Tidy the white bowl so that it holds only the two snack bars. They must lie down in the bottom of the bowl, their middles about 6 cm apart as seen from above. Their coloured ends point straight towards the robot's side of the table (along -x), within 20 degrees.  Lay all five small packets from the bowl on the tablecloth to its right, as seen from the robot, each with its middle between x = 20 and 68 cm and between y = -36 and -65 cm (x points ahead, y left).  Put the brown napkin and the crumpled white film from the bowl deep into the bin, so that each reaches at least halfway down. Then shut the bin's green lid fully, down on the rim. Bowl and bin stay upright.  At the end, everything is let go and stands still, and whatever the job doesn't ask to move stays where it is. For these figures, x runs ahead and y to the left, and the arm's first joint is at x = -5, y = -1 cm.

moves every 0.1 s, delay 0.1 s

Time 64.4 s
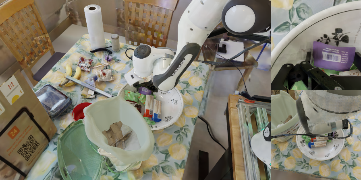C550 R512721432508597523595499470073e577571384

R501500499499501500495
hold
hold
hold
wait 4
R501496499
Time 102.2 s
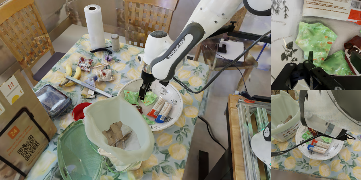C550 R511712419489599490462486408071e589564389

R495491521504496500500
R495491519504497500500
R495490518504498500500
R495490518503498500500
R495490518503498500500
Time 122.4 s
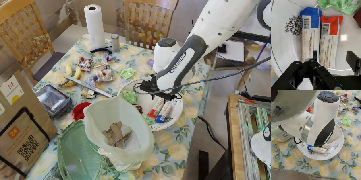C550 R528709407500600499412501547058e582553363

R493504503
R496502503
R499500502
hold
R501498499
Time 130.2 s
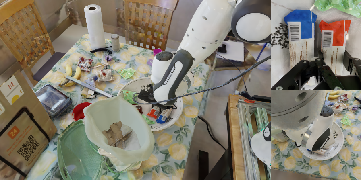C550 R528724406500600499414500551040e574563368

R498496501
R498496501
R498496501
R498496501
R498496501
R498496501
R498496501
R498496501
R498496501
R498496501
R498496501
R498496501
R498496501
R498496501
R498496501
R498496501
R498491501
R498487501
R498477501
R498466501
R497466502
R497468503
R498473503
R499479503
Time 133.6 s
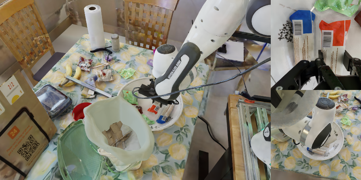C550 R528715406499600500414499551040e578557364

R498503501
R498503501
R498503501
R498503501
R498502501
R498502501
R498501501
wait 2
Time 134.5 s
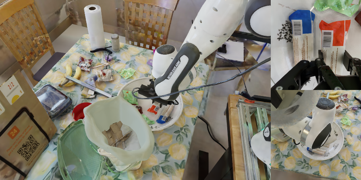C550 R527716406499600500414499551040e578557365

hold
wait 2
R493500511500492500490
R487500521500484500490
R483500531500478499490
R482501534499477499490
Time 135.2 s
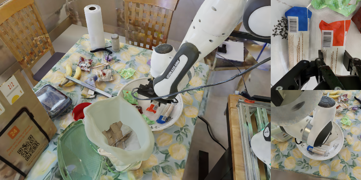C550 R525715409499600501410499544040e577558366

R485502528499481500490
R490503516498470500490
R494504506498458500490
R497503500498449500490
R499501499498445500490
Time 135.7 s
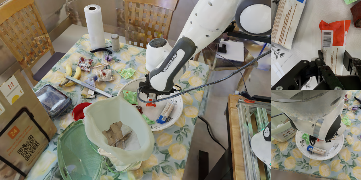C550 R521716418500600501400500509040e578561372

R499500500498443500490
R499499500498442500490
R499499500498442501490
R499499500498442501490
R499499500498442501490
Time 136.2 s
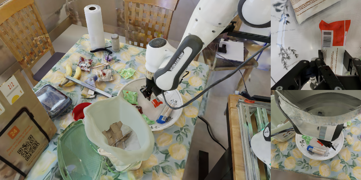C550 R521716418501600501419501441040e582561378

R499500500498442500490
R498504500499452500490
R498508500499461501490
R497513499498475501490
R496514498498484501490
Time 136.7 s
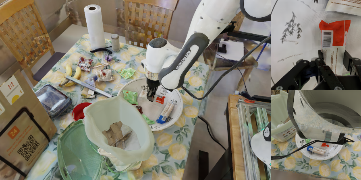C550 R521717418502600501468501405040e585562383

R495514499499491501490
R495512500499493502490
R494511500499495502490
R494510501499496503490
R494509501500497503490
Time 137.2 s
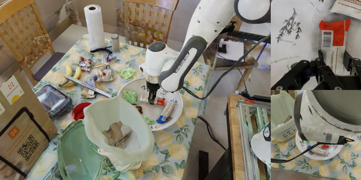C550 R522722417503600499476500403040e584566386

R494508501500497503490
R495505502500497503490
R495503503500497503490
R496501503501497503490
R496500503500497502490
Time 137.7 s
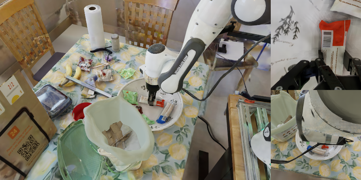C550 R521724417503600499476500403040e583568387

R497500503500497502490
R497500502500498502490
R497500502
R498500501
hold
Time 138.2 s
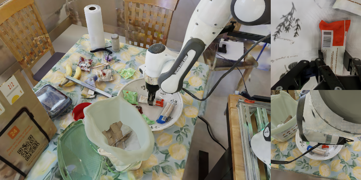C550 R520724418501600499478500402040e583568387

hold
hold
hold
R500500499500500500514
R500500499500500500514
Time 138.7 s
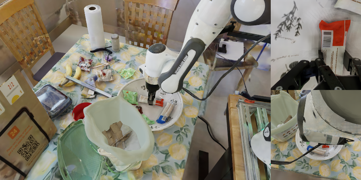C550 R520724418501600499479500402040e583568387

R500500499500500500514
R500500499500500500507
hold
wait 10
R500491499498504500500
R500482499495508500500
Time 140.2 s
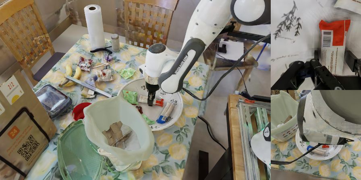C550 R520724418501600499478499402053e583568387

R500469497492513499506
R502458497490516498506
R499460488489519496500
R497467478488520496500
R493480465488520495506
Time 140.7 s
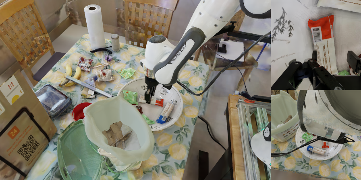C550 R518716416499599489461489409060e587564387

R490490457487521494506
R489495454487522493511
R489497457488521492506
R491499468491517493500
R492500474492514493509
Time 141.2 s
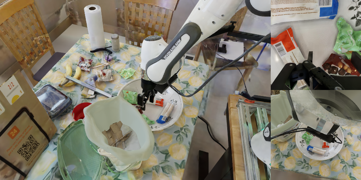C550 R513713400498597474440478423072e588563386

R492500478493512494509
R492500481494511494506
R492499483495510495500
R493499486495509495500
R494498490496507496500
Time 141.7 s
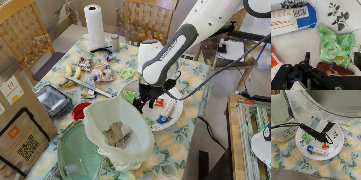C550 R511714392498594467430475433081e586564386

R495498492497506496500
R495498492497506495500
R495498490496506495500
R495498489496506495500
R495498491496505496500
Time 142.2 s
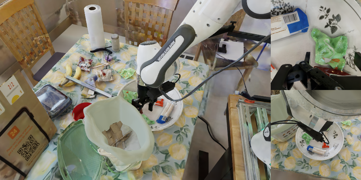C550 R510714389498593464426475437081e585564386

R496498494497504496500
R497498496498503497500
R498498498498503497500
R498498498499503497500
R498497498499503497500
R498497498499502497500
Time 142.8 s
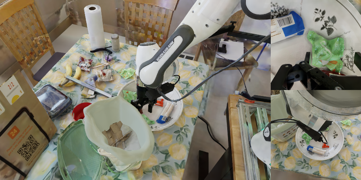C550 R509714387498593463424475440081e585565386

R498498499
hold
hold
hold
hold
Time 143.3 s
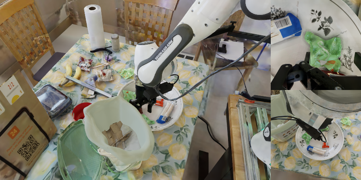C550 R508713387500592461423475442081e584565386

hold
hold
hold
hold
R502503501501499499500
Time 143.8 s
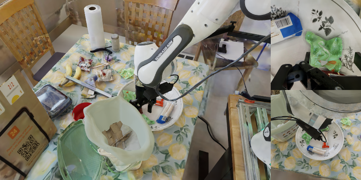C550 R508714387500592462423476441081e584566386

R503507502501498499500
R504511502502497498500
R503513501502496498500
R502515500502497498500
R501515499
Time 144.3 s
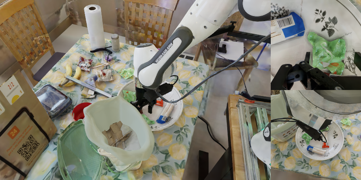C550 R509716387503593463425477438081e583567386

R501514499
R501512501
R500512501
R500512502
R499511502
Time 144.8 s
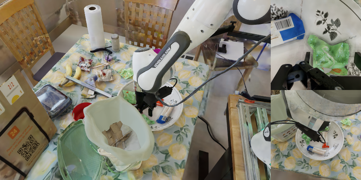C550 R510720385505593462425478437081e581569387

R499509503
R498506504
R498505504
R498504505
R498503505
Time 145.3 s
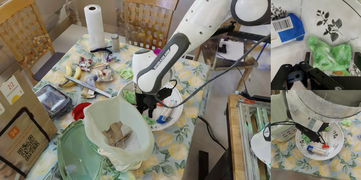C550 R510722385505592462425478437081e581571387

R499503503
R500502502
hold
hold
hold
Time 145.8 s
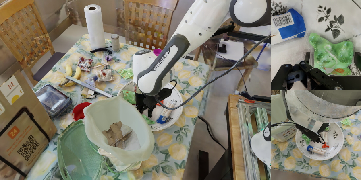C550 R509723386504593464425479437081e580571386

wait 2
R504501502503500499500
R506503504505500497500
R510504507509499496500
R512504508511499496500
R513502509514499497500
R500500500500500500500
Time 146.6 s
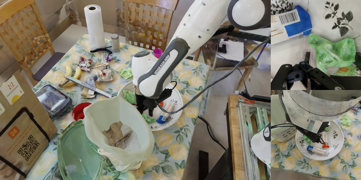C550 R511724388507595470425485436081e578571384

R500500500500500500500
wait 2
R500496498499498501500
R500492497501495502500
R500491497504492504500
R502491497506490505500
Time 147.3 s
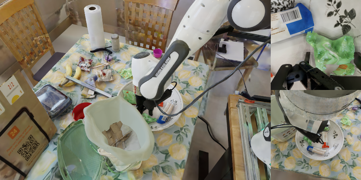C550 R510725389507596474425488435081e577570383

R504490496508488505500
R507490495508487504500
R508490496508487503500
R509490496508488503500
R509493497506491502500
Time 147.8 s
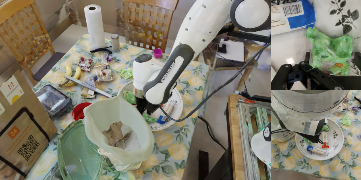C550 R509723389504598483434490426081e577568380

R509495497504493501500
R509498499502495500500
R510500501501496500500
R511502503501497500500
R511503505501497500500
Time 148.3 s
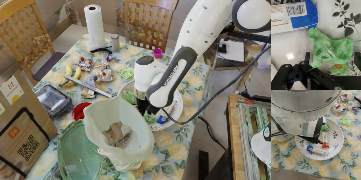C550 R510723389503599487437492423081e576566378

R511504507501497500500
R511504509501497500500
R508503507501496500500
R508502507500496500500
R507501507500497501500
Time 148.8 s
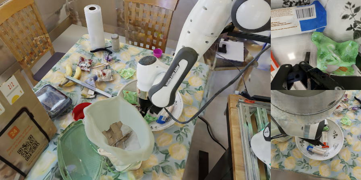C550 R513724391504599488437493423081e577567378

R507500507500497501500
R506500506
R505500504
R503500500
R501500497
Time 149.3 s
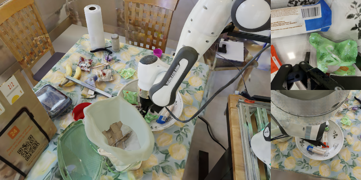C550 R514725392504599488437493423081e577567379

R500500496
R500500496
R500500497
R500500497
R500500498
R501500498
R501500498
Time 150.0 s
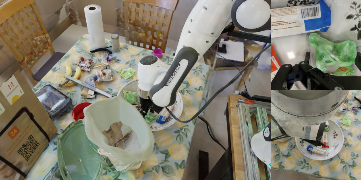C550 R514725392503599488438493422081e577567379

hold
hold
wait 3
R500499500501500499500
R500499500503500498500
R500499500503500498500
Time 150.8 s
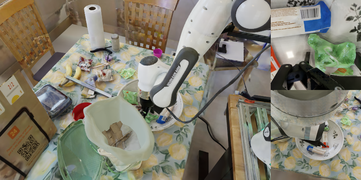C550 R514725391503599488440492421081e577567379

R500499500503501498500
R500499502502502498500
R500499503502502498500
R500499503502502498500
R500498502
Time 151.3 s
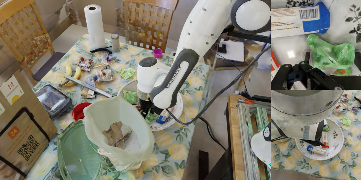C550 R514725391504599489440494420081e576567377

R500498501
R500498501
hold
hold
hold
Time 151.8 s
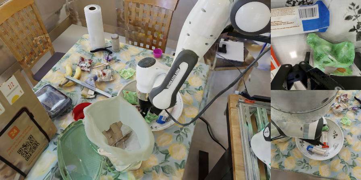C550 R514725391505599491439496421081e575567376

hold
hold
hold
R501500500500500500477
R501500500500500500477
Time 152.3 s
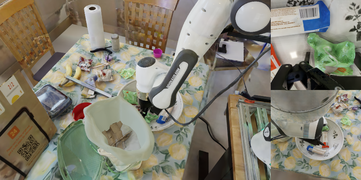C550 R514725391506599491439496421079e575566376

R501500500500500500481
R501501499500500500488
R501501499500500500489
R501501499499500500490
R501501499499500500491
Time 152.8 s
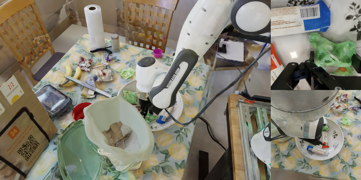C550 R514724392506599491439496421068e576566376

R501501499499500500491
hold
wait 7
R499501498
R499501498
R499501498
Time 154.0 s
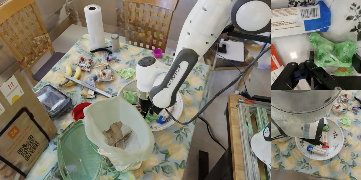C550 R514724392506599490439496421068e576566377

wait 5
R499499500
R499496500
R500493500
R501490500
R503485501
R505480501
R507474502
R508469503
